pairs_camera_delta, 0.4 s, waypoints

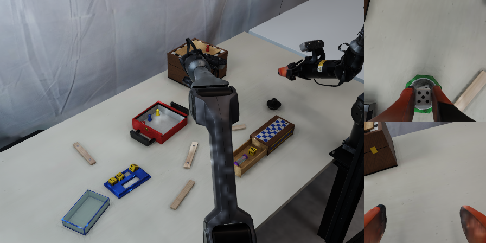R 361 -174 1425, -56 -9 82, 82 -19 54, 71. L 93 -71 1321, 28 40 87, 83 35 -43, 15. Camera 870, 0 -78 -63

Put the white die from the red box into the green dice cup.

R: grip=+1 | L: position x=+1 y=+17 z=+12 rotation rx=-0.5 ry=+0.2 rz=+0.2 grip=-15
